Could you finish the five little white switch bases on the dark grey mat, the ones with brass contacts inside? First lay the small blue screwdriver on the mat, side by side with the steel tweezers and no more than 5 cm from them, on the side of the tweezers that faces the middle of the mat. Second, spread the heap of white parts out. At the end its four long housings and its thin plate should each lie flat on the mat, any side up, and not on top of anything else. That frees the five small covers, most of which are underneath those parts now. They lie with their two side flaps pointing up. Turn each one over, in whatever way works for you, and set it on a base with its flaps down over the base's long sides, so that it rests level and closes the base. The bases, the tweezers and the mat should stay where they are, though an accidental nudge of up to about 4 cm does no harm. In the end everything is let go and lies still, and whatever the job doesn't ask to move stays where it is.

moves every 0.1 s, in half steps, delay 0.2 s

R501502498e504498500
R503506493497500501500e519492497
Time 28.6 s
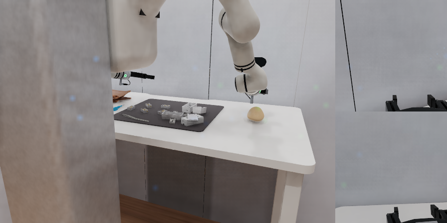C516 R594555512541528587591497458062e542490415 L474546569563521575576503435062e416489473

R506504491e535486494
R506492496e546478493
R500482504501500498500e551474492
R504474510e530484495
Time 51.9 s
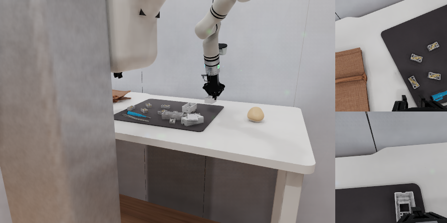C516 R551564515520589542591500458002e548460438 L445539514519597517565500424027e390422492

R501518503
R496514499503500497499
R496514499506500496499
R493516495
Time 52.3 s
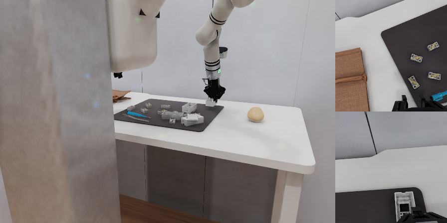C516 R552567517521587545591500458002e546463437 L445539514519597517565500424027e390422492

R493516497503498499499
R496516499
R497516497
R496508494499498502514
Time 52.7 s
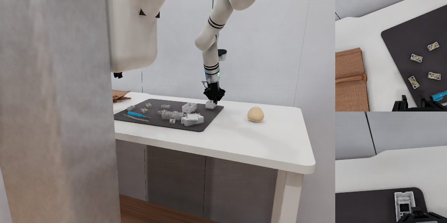C516 R552569517523585548591500458002e546465437 L445539514519597517565500424027e390422492

R494500493499500502512
R498498495500500500508
hold
hold
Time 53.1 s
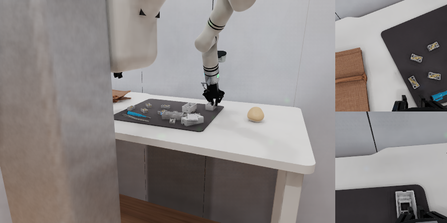C516 R551570516522585548591501458013e546466436 L445539514519597517565500424027e390422492

hold
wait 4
R498476499
R497450497
R479448487503500499537
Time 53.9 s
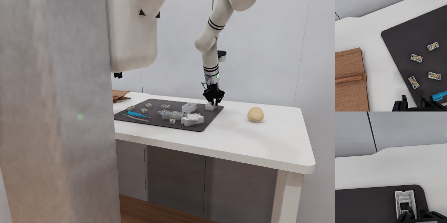C516 R551570516522585548591500458013e547465436 L445539514519597517565500424027e390422492

R462460472503500497537
R449474465501498498524
R448484464503498499506
R447492461
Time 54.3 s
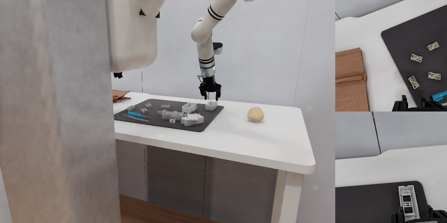C516 R545562511523584549590500457046e551459436 L445539514519597517565500424027e390422492

R449498465501498498500
R452500468
R451502465503500499500
R454504469
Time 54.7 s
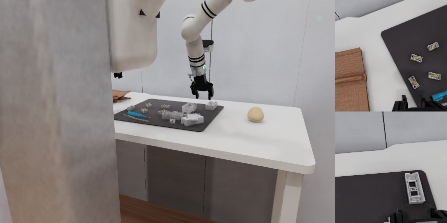C516 R536559504524583550590500457049e551460436 L445539514519597517565500424027e390422492

R461504474503500499500
R467502480
R468504478503498499500
R471504480
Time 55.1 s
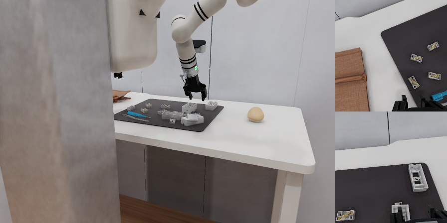C516 R529559499525582552590500456049e548463436 L445539514519597517565500424027e390422492

R471504480503500499500
R480502490
R480504490
R485504490503500499500
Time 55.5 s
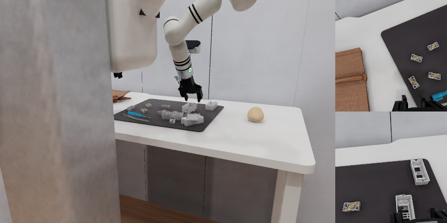C516 R524560495526580554590500456049e546466436 L445539514519597517565500424027e390422492

R485504490
R484504491502500501500
R488502493503502499500
R487502490
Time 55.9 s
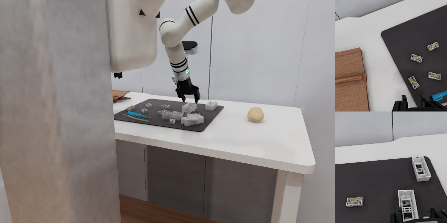C516 R522560494527579555590500455049e544468436 L445539514519597517565500424027e390422492

R486502492503500499500
R487502495
R484504491503500499500
R491502494
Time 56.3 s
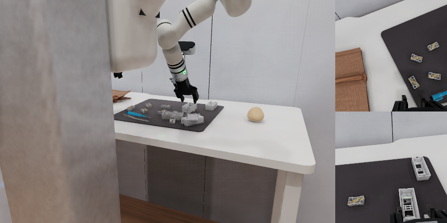C516 R520560492529577556589500454049e542470436 L445539514519597517565500424027e390422492

R495502496
R498502499
hold
hold
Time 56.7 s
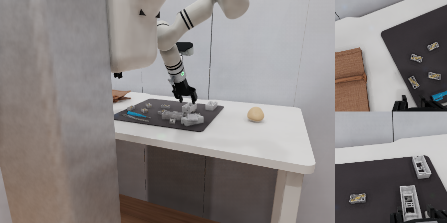C516 R519560491529577557589500454049e540471436 L445539514519597517565500424027e390422492

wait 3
R505512515
R512524529
R515524527
R512520520
R507518516
R507516514
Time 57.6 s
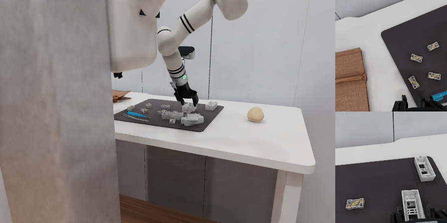C516 R521564496529577557589500454049e540472436 L445539514519597517565500424027e390422492

R503510508500500500478
R502504501500500500478
R498502499500500500487
R498502499500500500493
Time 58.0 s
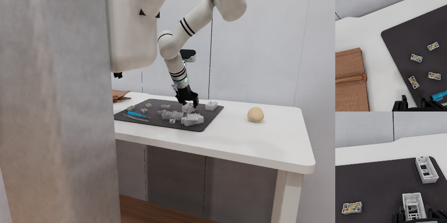C516 R522567499529577557589500454038e539473436 L445539514519597517565500424027e390422492

R498478499500500500493
R498454499500500500493
R505464504
R509486504
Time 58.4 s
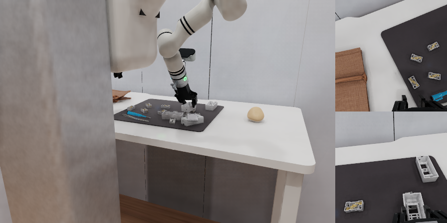C516 R521564498529577557589501454035e539472436 L445539514519597517565500424027e390422492

R506498500
R504498501
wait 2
R495502528500494500490
R489506556500488500490
R483504569502488501490
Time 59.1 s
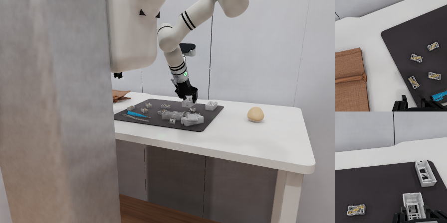C516 R522562499529577557589500455035e540470437 L445539514519597517565500424027e390422492

R479508569502488501490
R481506553500490500490
R483504543500490500490
R481506546499486502490
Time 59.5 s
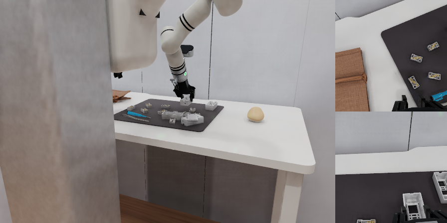C516 R519563514524576560593500464035e536468439 L445539514519597517565500424027e390422492

R485506543499486502490
R488502536502486501490
R486504531502486501490
R488506530499486502490
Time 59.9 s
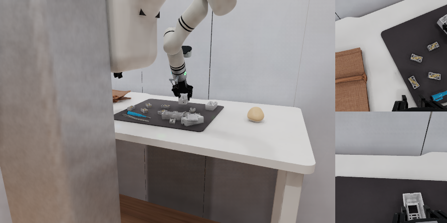C516 R517564521518576562596500472035e533468441 L445539514519597517565500424027e390422492

R491504516499492502490
R494508510500492500490
R491516512500488500490
R494512509499492502490
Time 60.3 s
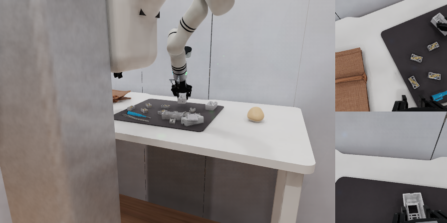C516 R516565526513576563598500480035e532468441 L445539514519597517565500424027e390422492

R496512500499492502490
R496512499500488500490
R501514498500490500490
R504512501500494500490
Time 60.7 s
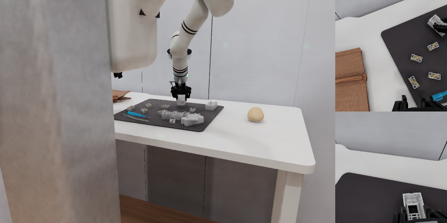C516 R514567528508577564599500488035e531469441 L445539514519597517565500424027e390422492

R502512501
R494514498
R493510495499500502514
R496504494499500502513
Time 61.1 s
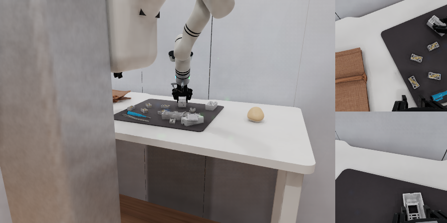C516 R515569528506576564600499492035e531470440 L445539514519597517565500424027e390422492

R497500497500500500509
hold
hold
hold
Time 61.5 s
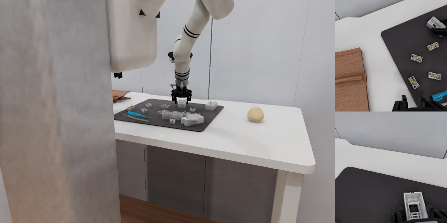C516 R515570527505576564600500492046e531471440 L445539514519597517565500424027e390422492

hold
R500476496
R499450491
R510456470
R519478447
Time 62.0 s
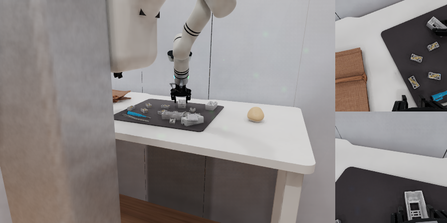C516 R513567526505577564600501492046e534469440 L445539514519597517565500424027e390422492

R517494429
R513496458
R513498458
R513498441
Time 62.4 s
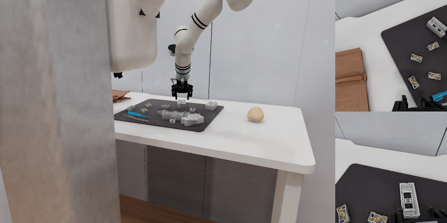C516 R515563516505576564600500492046e544466437 L445539514519597517565500424027e390422492

R513502425
R512500453
R510500454
R509498439500498500500
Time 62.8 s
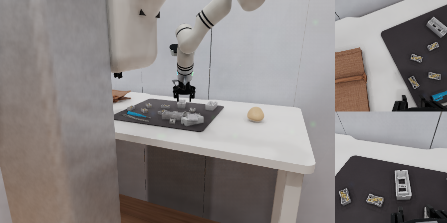C516 R516562505505576564600500492046e551467432 L445539514519597517565500424027e390422492

R511502425
R512498455
R510498454
R509498441
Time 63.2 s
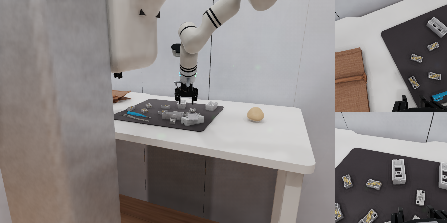C516 R517562493504577564600500494046e556468427 L445539514519597517565500424027e390422492

R510502433
R510500437
R511498435
R509500445
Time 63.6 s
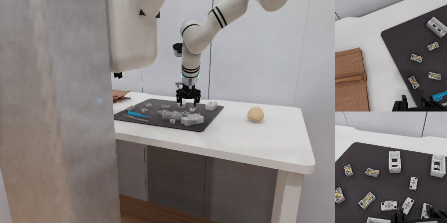C516 R519561482504576564600500494046e560470421 L445539514519597517565500424027e390422492

R508500458
R506500464
R505500465
R506500468
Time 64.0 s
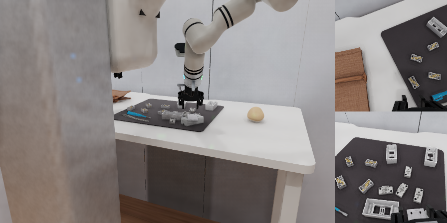C516 R520561472504576564600500494046e563472416 L445539514519597517565500424027e390422492

R506500470
R503500482
R502500484500498500500
R503500482
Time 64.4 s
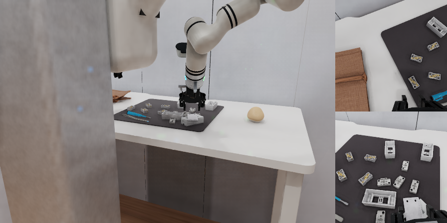C516 R520561466504577564600500493046e565473412 L445539514519597517565500424027e390422492

R503502486
R504500491
R503500488
R503500486
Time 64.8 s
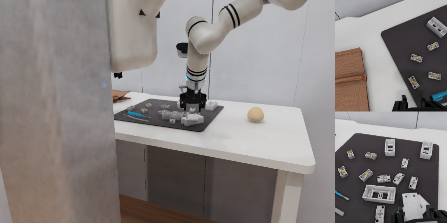C516 R521561463503576564600500494046e565473410 L445539514519597517565500424027e390422492

R503500488
R503500488
R503500488
R503500493
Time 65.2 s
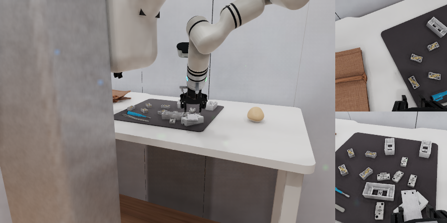C516 R521560461503576564600500495046e566473408 L445539514519597517565500424027e390422492

R503500497
hold
hold
hold
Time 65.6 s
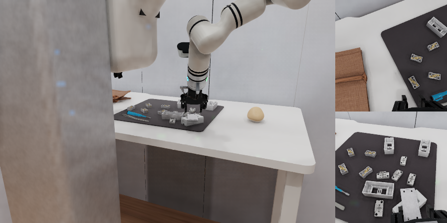C516 R521560459504576564600500494046e566473408 L445539514519597517565500424027e390422492

R500512515
R501524530
R498524532
R497522525500496500500
R496518520
R497516518
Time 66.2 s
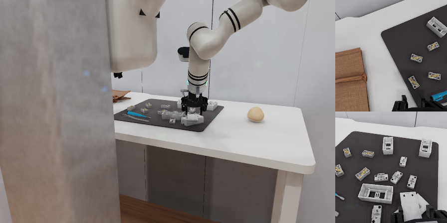C516 R522564464504576564600500494046e565474410 L445539514519597517565500424027e390422492

R496510511
R497504503
R497502501500500500480
R497502501500500500480
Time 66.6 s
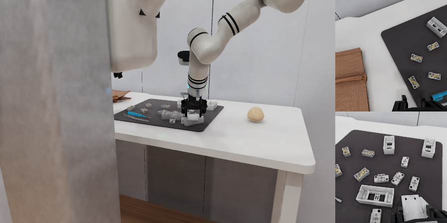C516 R522567467503576565600500495046e564474411 L445539514519597517565500424027e390422492

R497502501500500500488
R497500501500500500494
R497478501500500500494
R497454501500500500494
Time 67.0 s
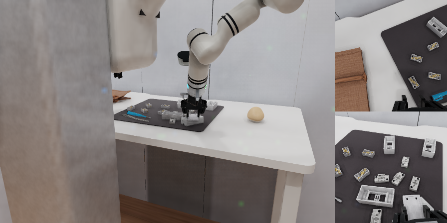C516 R522567467503576565600500495034e564474412 L445539514519597517565500424027e390422492

R503466503500500500504
R506490502
R504500500
hold
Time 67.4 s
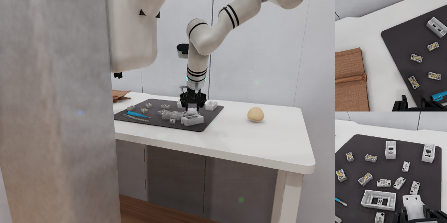C516 R521561467503576564600500495034e565471413 L445539514519597517565500424027e390422492

hold
R505502526
R510504551500502500500
R515502571
R512506572500502500500
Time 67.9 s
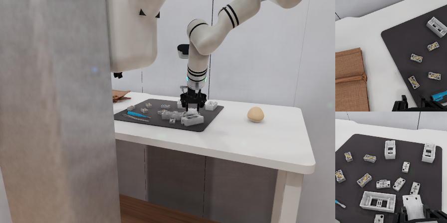C516 R522562472504577564600500494034e564470416 L445539514519597517565500424027e390422492

R510504573
R510506571501502498500
R510506573
R506504571
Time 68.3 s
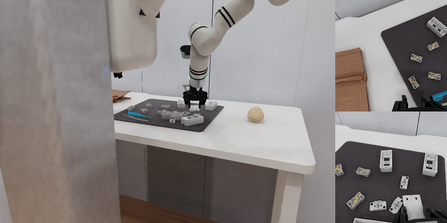C516 R525563485505577564600500493034e562466422 L445539514519597517565500424027e390422492

R503502546
R505502547502502501500
R507508559
R510504573
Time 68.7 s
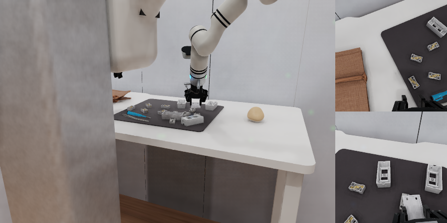C516 R527564497506577564600499492034e558464428 L445539514519597517565500424027e390422492

R502502544
R501502546500502500500
R505508558
R502500548
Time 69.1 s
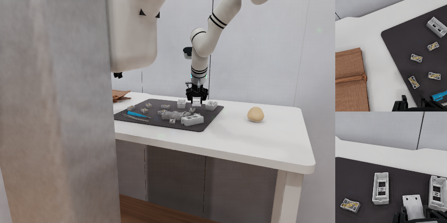C516 R530565508507577564600500490034e554463432 L445539514519597517565500424027e390422492

R499502536500500500500
R500506537500502500500
R503500542
R497504533500502500500
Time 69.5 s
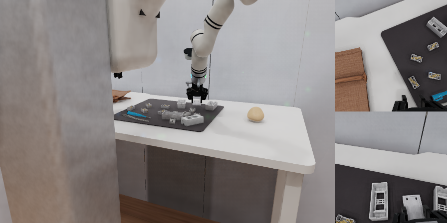C516 R531566518508577564599499489034e548463437 L445539514519597517565500424027e390422492

R498506532
R496504531499502502500
R495502517
R495506513502502501500
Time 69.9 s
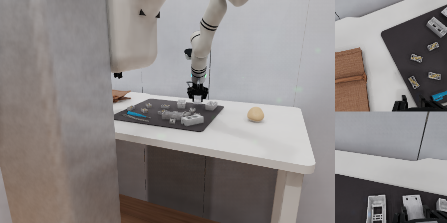C516 R533567525509577563599499487034e541464440 L445539514519597517565500424027e390422492

R498516510
R496514505
R494512500499502502500
R496514499
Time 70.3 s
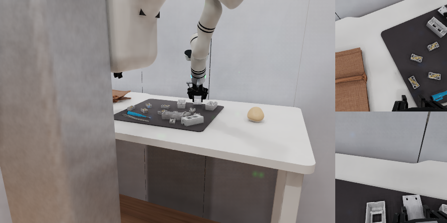C516 R533568528510576564599499485034e537465441 L445539514519597517565500424027e390422492

R496514499
R495514496500502500500
R497514497
R499514497
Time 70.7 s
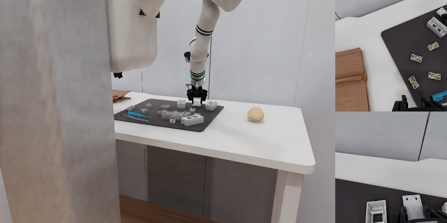C516 R533570528510576564599500484034e535467440 L445539514519597517565500424027e390422492

R497510497500500500514
R497504497499500502514
R499502497498500499509
hold
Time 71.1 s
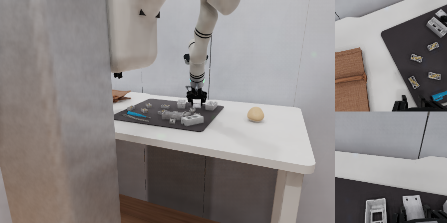C516 R532572528511576564599500484042e533469440 L445539514519597517565500424027e390422492

hold
hold
hold
hold
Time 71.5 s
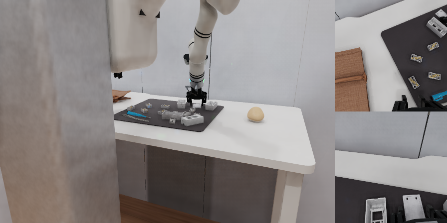C516 R532572527511577563599499484047e534468440 L445539514519597517565500424027e390422492

R499474493
R496448488499500502500
R499452471496502500484
R499472450492506499484
R489490457494504500490
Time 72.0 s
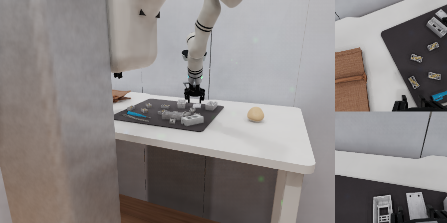C516 R530567524510578562599501483044e538463441 L445539514519597517565500424027e390422492

R492492467493504501500
R494494461490506503500
R491494462490506503500
R493496469490506503500
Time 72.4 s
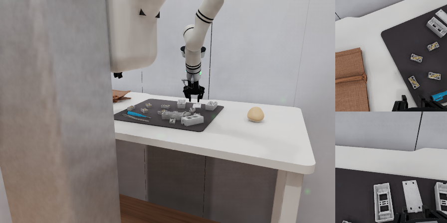C516 R528565515511581557598501479031e542457442 L445539514519597517565500424027e390422492

R493496474490506503500
R494496472488506502500
R498496484493504501500
R498494488496504500500
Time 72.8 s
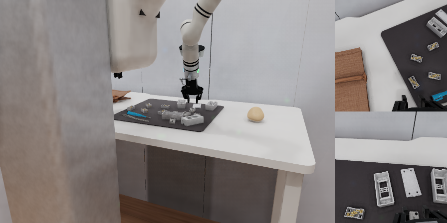C516 R525565508512586550597501475031e542453443 L445539514519597517565500424027e390422492

R498496484493506501500
R494498487493504501500
R497496490493504501500
R498498488490506503500
